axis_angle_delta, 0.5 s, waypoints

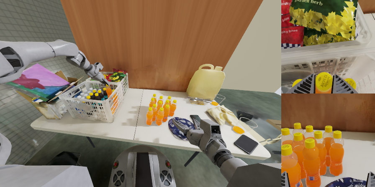R 213 -252 184, 93 2 -37, 1 -100 -1, 119. L 596 344 244, 55 -19 -81, -32 -95 0, 27. Base. Camera -117 23 600, 84 -1 -55, -1 -100 1

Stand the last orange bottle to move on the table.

right position: 0.0 0.0 0.0
left position: -2.7 0.1 17.7; rotation: -0.30 -0.95 0.09 6.2; gripper: 0.0
base: 0.0 0.0 0.0
